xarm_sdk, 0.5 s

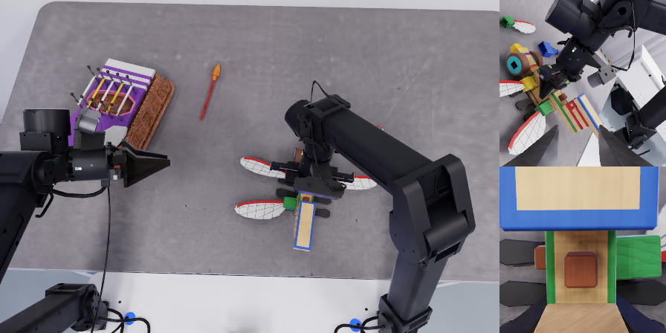R 265 -132 40, -26 5 -96, 15 99 1, 31. L 244 143 239, 19 -95 -26, -60 -32 74, 25. Camera -12 -14 824, 39 1 -92, 3 -100 0
right.set_servo_cartesian([265.3, -132.3, 39.7, 179.7, -15.4, 171.5])
right.set_gripper_position(299)
left.set_servo_cartesian([243.9, 142.7, 238.7, 109.7, -38.6, -1.5])
left.set_gripper_position(240)

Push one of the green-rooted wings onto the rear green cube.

right.set_servo_cartesian([265.2, -132.4, 39.7, 179.6, -15.0, 171.5])
right.set_gripper_position(440)
left.set_servo_cartesian([243.2, 142.5, 243.5, 108.5, -39.7, -1.3])
left.set_gripper_position(237)
